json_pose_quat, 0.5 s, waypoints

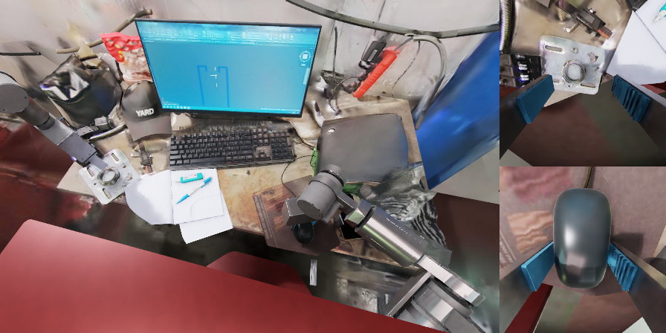R 311 -89 19, 0 0 -100, 40 -91 0, 59. L 313 544 142, 9 -4 -99, -38 -92 0, 74. Base. Head 15 60. Camera 55 20 724, 50 11 -86, 24 -97 1
{"right": {"position": [0.311, -0.089, 0.019], "rotation": [0.001, -0.978, -0.207, -0.003], "gripper": 0.059}, "left": {"position": [0.313, 0.544, 0.142], "rotation": [0.010, 0.979, -0.195, 0.049], "gripper": 0.074}, "base": [0.000, 0.000, 0.000], "head": [0.260, 1.048]}

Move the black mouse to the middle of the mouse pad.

{"right": {"position": [0.322, -0.081, 0.032], "rotation": [0.000, -0.979, -0.205, 0.000], "gripper": 0.047}, "left": {"rotation": [0.009, 0.979, -0.195, 0.050]}, "head": [0.260, 1.047]}
